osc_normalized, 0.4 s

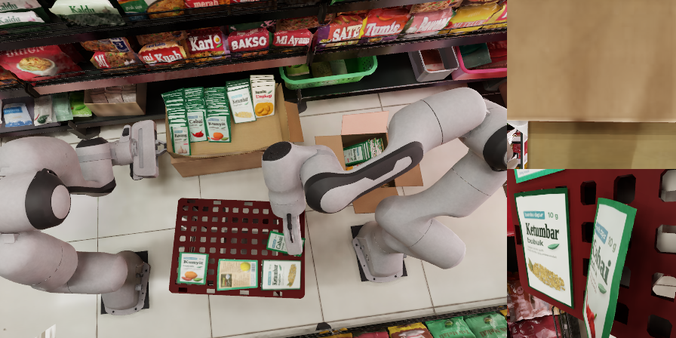R 27 -124 361, -63 -15 -77, 78 -13 -61, 17. L 380 246 230, 1 -100 3, 100 1 -1, 0. Camera -33 -3 1273, 28 -3 -96, -12 -99 0

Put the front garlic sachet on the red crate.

[0.306, 0.177, 0.201, 0.018, -0.081, -0.246, 0.49, 0.000, 0.000, 0.000, 0.000, 0.000, 0.000, 1.00]
